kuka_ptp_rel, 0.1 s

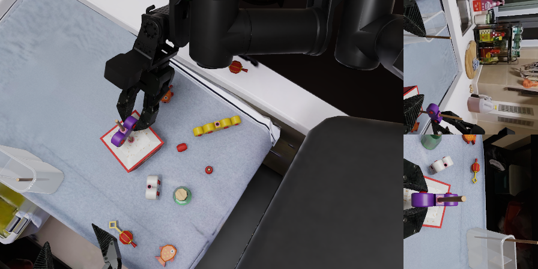R joints -23 -33 35 -109 8 40 70, 412 -54 176, 2 63 -78, 100 -4 0, 22. L joints 42 33 5 -127 23 -3 -19, 367 178 256, 81 -56 -17, -57 -82 0, 84. Camera 176 27 926, 12 -19 -97, -84 -55 0

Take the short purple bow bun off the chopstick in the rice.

R: PTP_REL {A1 -0.87, A2 -0.30, A3 -0.31, A4 -1.89, A5 -0.14, A6 2.23, A7 1.11}
R: GRIP(0.0)
